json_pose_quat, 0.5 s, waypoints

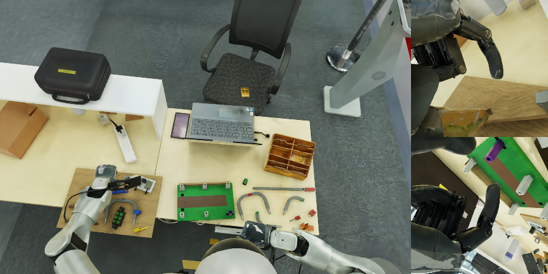R 225 -119 164, 22 26 -94, 3 96 27, 35, tips 26 107 127, 18 148 136, 2 107 74, -19 110 78, -39 109 74. L 472 472 76, -5 16 -99, -95 -32 0, 36, tips 55 -109 117, 60 -152 130, 28 -105 68, 7 -114 72, -12 -119 68. Camera 74 43 1320, 46 1 -89, 5 -100 1
{"right": {"position": [0.225, -0.119, 0.164], "rotation": [0.106, 0.029, 0.985, 0.134], "gripper": 0.035, "thumb": [0.026, 0.107, 0.127], "index": [0.018, 0.148, 0.136], "middle": [0.002, 0.107, 0.074], "ring": [-0.019, 0.110, 0.078], "little": [-0.039, 0.109, 0.074]}, "left": {"position": [0.472, 0.472, 0.076], "rotation": [0.049, -0.811, 0.580, 0.066], "gripper": 0.036, "thumb": [0.055, -0.109, 0.117], "index": [0.060, -0.152, 0.130], "middle": [0.028, -0.105, 0.068], "ring": [0.007, -0.114, 0.072], "little": [-0.012, -0.119, 0.068]}}

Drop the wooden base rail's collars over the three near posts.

{"right": {"position": [0.224, -0.119, 0.164], "rotation": [0.105, 0.029, 0.985, 0.134], "gripper": 0.040}, "left": {"position": [0.480, 0.482, 0.064], "rotation": [0.056, -0.818, 0.568, 0.077], "gripper": 0.040, "thumb": [0.055, -0.110, 0.116], "index": [0.059, -0.152, 0.130]}}
